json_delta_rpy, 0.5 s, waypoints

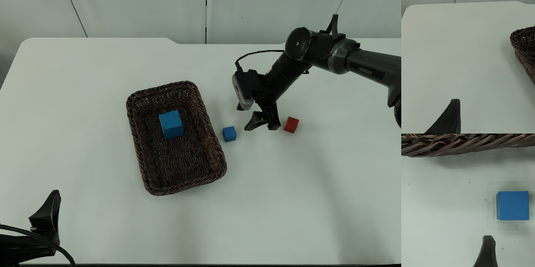R 378 -60 88, -11 40 -91, 98 20 -3, 55. L 118 313 295, 86 3 -50, 1 -100 -4, 100. Camera 5 62 672, 49 -1 -87, -3 -100 0

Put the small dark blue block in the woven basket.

{"right": {"position": {"x": -5.8, "y": 29.7, "z": -64.7}, "rotation": {"roll": 0.1, "pitch": -0.6, "yaw": 0.2}}, "left": {"position": {"x": 0.0, "y": 0.0, "z": 0.1}}}
